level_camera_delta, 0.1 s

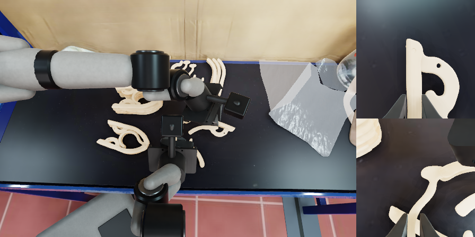R -23 509 177, 3 61 80, 100 1 -4, 9. L 79 504 218, 47 87 -16, -43 6 -90, 11. Camera 550, -3 91 41, 100 3 0

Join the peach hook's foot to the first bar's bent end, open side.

R505499499500501499491 L490505501499500502489
